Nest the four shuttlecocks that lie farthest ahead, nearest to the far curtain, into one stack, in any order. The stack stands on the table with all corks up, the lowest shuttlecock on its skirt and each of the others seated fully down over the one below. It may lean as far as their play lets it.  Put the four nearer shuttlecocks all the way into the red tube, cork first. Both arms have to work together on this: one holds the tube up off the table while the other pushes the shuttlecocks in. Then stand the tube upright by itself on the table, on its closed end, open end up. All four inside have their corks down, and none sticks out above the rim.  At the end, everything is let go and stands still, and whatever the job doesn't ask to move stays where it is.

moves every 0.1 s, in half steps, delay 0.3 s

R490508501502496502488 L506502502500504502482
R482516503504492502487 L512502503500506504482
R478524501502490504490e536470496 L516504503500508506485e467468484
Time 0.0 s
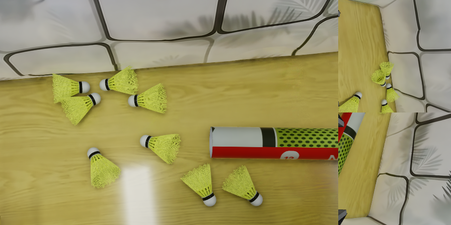C572 R582653289470556577592497538107e591624163 L419659266510561579599500487107e443625145

R482518499500492502500e544466497 L512504503500506504500e461462482
R484520495502490502500 L514510497498508504500
R478520497506488504500 L516508499500508508500
R478526497504486506500e530478502 L518510501502510508500e465466490
R476524498506486506500e539478508 L520510503502512508500e457464493
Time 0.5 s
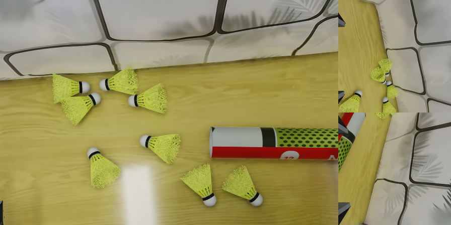C572 R578656290464553577590497544094e596620163 L422660267512560579598504482088e438621143

R480524495504488502500 L518512499498510506500
R478524495504488504500 L520510501500510506500
R476520498508488505500 L520510503502510508500
R478522499508488505500 L522514503500510508500e468478502
R476522499508488505500e517504515 L524514502500510508500e466480504
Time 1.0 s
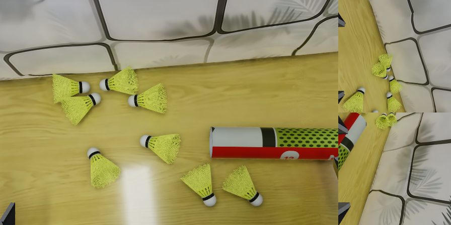C572 R573660290454547576585497553094e601617164 L426661268514560579596511475088e431615142

R480518501508488505500e519504515 L522512501500510506500
R480522497508488505500 L522514501502510506500
R478522499510490503500 L524514502502510508500
R476522499510490505500 L528516502502510508500
R476520499510488505500 L528512504502510508500
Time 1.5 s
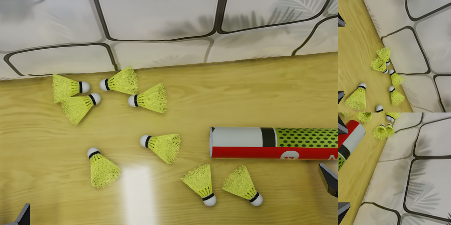C572 R567665289443537574578496562094e603619167 L431664269517559579592519466088e425612142

R480520501508490503500 L524514502500510506500
R480518501508490503500 L526512504502510508500
R478518499510490503500 L526512506502508508500
R478522499510490503500 L530514506502510508500
R478522501510488505500 L528514506502510508500
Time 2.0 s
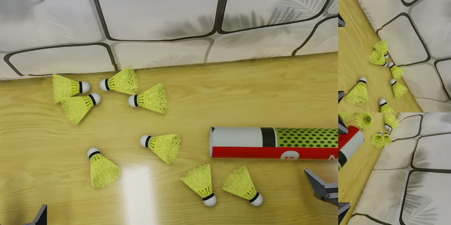C572 R562670289436529571573493568094e602624170 L437666270519558579588526460088e421611144

R478520501510488503500 L528514506502510508500
R486512503506494502500 L518508503500506504500
R486512503506494502500 L518508503500506504500
R482516501508492501500 L522510507500506508500
R480522501510490501500 L528512506502508508500
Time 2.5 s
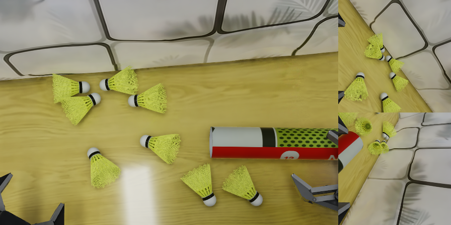C572 R557674289429521567567488574094e601630175 L443669271521558579583533454088e416612148

R480520501510490501500 L533510508502510506500
R480522503510490501500 L528514506500510508500
R484514503508494501500 L520510505500506506500
R484516503506494500500 L522510505500506506500
R482518503508492498500e504514526 L524512506502508508500
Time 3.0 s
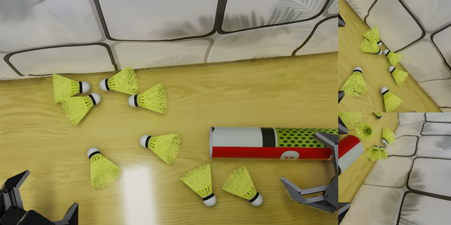C572 R552679289423515562560482578094e599635180 L450672273522559578577539449088e412615152

R482520503510490495500e504516532 L529512508502508508500
R482522503510490495500 L528512506500508508500
R482522503510490495500 L529510508500508508500
R486516505506492498500 L522508507500508506500
R490512507504494496500 L524508506500508506500
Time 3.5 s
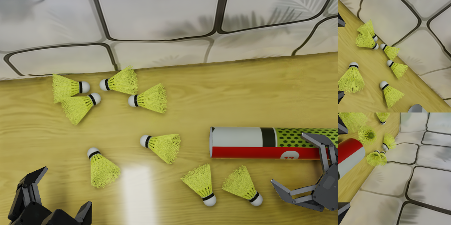C572 R548683289420512558555476580094e599639186 L455675274522559577571544446088e409618157

R490514505503494490500 L524512506500508508500
R490516505505492488500 L529512508500508508500
R492514506505492490500 L529512508500508508500
R492514506503492490500 L531510508500508508500
R494510504501494492500 L522508507498506506500
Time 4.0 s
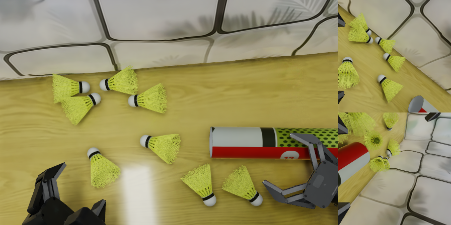C572 R545687289417515553547469582094e598641191 L461677276523560576565549442088e407623163

R498508504499496490500 L522508507498508506500
R500508506499496486500 L525510508501508510500
R502506506499496486500 L529512508499508510500
R504506506499496486500 L533510508499510508500
R502506504497496486500 L531508510500510508500
